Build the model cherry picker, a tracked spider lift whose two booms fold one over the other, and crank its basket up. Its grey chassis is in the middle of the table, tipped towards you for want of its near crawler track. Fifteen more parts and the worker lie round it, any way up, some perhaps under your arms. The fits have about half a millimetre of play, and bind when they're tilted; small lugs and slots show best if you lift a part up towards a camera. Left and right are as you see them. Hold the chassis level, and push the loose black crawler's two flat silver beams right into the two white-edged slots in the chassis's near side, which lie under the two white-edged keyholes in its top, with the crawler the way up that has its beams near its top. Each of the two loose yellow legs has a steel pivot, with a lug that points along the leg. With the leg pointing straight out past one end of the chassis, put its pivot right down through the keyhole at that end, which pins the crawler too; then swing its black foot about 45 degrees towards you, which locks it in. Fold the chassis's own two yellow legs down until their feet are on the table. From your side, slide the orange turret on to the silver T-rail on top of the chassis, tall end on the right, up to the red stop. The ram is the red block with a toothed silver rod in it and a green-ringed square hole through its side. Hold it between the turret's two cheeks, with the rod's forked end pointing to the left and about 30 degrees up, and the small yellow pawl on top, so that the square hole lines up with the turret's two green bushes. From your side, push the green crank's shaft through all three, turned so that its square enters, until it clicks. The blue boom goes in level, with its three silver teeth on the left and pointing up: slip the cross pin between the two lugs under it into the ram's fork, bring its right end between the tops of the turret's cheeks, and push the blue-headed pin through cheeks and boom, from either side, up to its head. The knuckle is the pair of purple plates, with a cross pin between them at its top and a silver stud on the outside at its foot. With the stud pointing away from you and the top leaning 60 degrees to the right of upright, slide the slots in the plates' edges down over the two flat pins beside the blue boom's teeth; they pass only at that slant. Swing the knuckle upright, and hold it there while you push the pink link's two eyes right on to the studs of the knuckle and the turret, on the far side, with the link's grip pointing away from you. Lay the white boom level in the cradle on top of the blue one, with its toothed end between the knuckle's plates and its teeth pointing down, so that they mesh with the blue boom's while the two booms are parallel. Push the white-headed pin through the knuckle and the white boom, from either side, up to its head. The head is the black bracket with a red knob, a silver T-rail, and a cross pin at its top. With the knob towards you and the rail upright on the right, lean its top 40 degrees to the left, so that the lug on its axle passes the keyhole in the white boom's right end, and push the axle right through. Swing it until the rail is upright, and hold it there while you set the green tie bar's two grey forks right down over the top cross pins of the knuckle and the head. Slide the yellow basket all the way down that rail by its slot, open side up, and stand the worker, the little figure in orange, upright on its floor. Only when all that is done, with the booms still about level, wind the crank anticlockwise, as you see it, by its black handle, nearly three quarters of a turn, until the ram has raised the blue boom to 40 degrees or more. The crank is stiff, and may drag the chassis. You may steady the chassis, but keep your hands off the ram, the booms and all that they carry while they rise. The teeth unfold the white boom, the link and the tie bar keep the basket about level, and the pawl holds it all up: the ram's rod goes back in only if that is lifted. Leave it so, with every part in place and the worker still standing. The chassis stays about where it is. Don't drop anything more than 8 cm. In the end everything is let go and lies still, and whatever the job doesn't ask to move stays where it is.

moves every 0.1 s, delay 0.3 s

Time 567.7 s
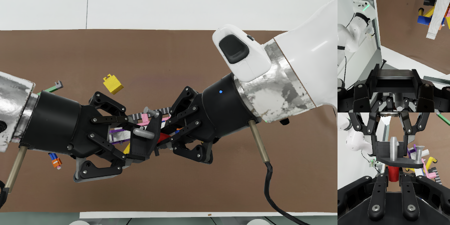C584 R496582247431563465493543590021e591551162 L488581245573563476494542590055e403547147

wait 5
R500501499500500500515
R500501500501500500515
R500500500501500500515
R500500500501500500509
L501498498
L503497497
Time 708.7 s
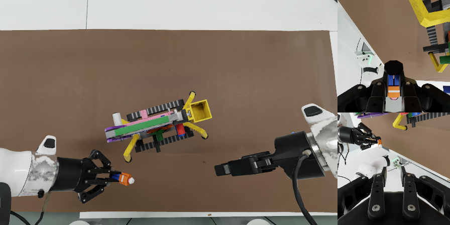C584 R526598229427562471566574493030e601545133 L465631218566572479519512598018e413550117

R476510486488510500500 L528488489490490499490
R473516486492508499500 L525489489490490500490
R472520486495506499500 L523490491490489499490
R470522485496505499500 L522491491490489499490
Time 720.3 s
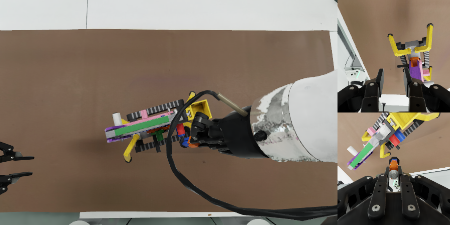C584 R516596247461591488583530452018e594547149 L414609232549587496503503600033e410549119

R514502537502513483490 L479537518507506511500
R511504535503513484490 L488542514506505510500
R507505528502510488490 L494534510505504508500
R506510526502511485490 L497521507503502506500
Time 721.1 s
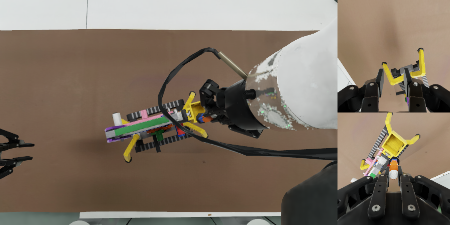C584 R524596261484599498575511435018e590550159 L404624238535594501513494599033e409549122

R501516513501503494490 L498500505502500503500
R501515512501503495490 L499500504
R501515511501502495490 L500500502
R500515510501502495490
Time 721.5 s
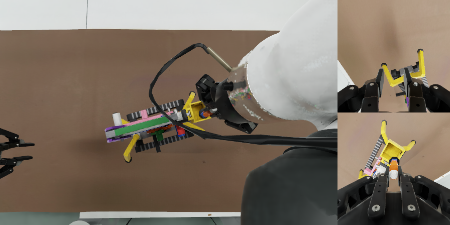C584 R524599263490600498572506431018e588551162 L403624239534594502513493599033e410549122

R500516510501502495490
R500515510502502495490
R500512509502502495490
R500510509503502496490
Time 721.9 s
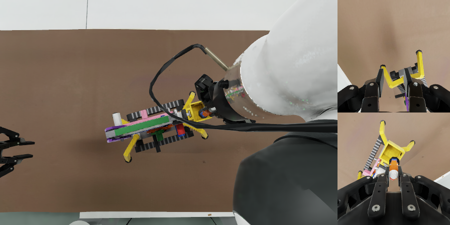C584 R524601264491600497572504431018e588551163 L403624240533594503514492599033e410549122

R500509509503502496490
R501508509503502496490
R501508508503502496490
R499508507502501497490
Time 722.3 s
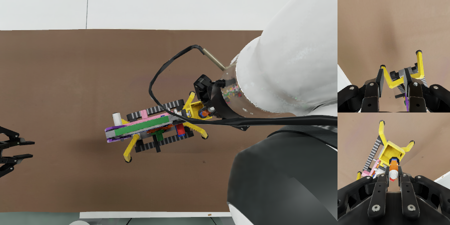C584 R524602264492600497572504431018e588552164 L403624240533594503514492599033e410549122

R499506504
R500503503
hold
hold
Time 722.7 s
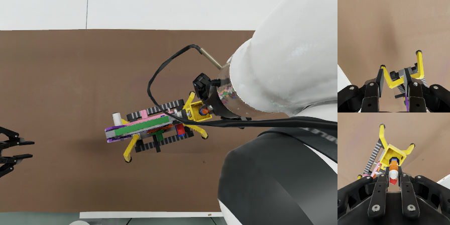C584 R524604266495600499571503430018e587552164 L403624240533595503514492599033e410549122

hold
hold
hold
hold
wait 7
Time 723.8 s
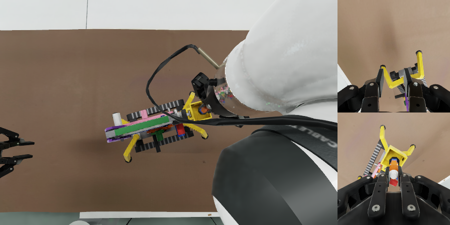C584 R524604266495600499571503430018e587552165 L403624240532595503513492599033e410549121

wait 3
R499509498500500501490
R497517497500499503490
R497526497500499503490
R497530496500499503490
R498525494
R498520493
R499516492500499503490
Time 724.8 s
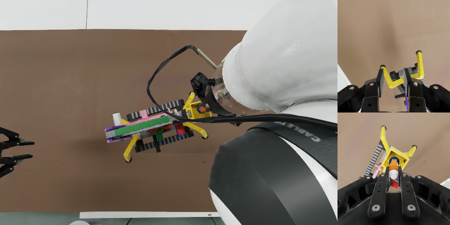C584 R523609267495600500571504429018e587552165 L403624240532595503513492599033e410549121

R499514492500499503490
R499513492500499503490
R499510492500499503490
R499509492500499503490
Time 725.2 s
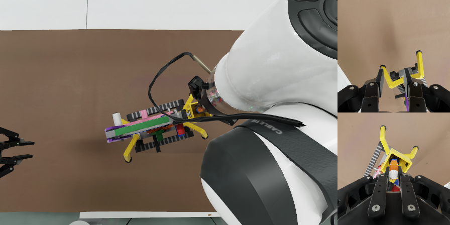C584 R523615268495600500571504429018e587552165 L403624240532595503513492599033e410549121

R499508492499499503490
R498508492499499503490
R498509493500499503490
R498507493500499503490
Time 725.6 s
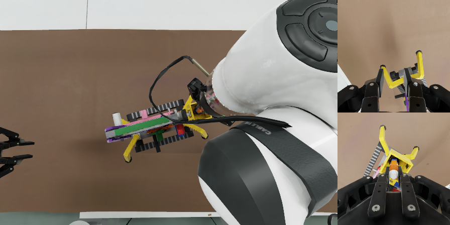C584 R523617267495600500571504429018e587552164 L403624240532595503513492599033e410549121

R498505493500499503490
R498503493500499503490
R498503493499499503490
R498503493499499503490
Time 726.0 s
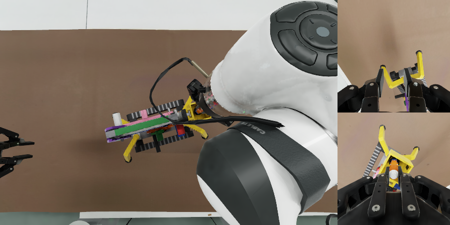C584 R523619267495600500571504429018e587552164 L403624240532595503513492599033e410549121

R498503493499499503490
R499503494
R499503495
R499503496
